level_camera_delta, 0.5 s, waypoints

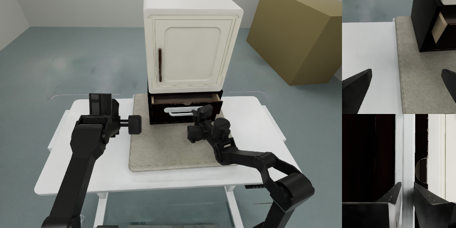R 119 579 578, -44 3 90, -1 -100 2, 11. L -177 505 451, 1 64 77, 100 -2 1, 86. Camera 778, 2 71 70, 100 -3 0

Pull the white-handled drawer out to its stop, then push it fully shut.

R509502402499500500489
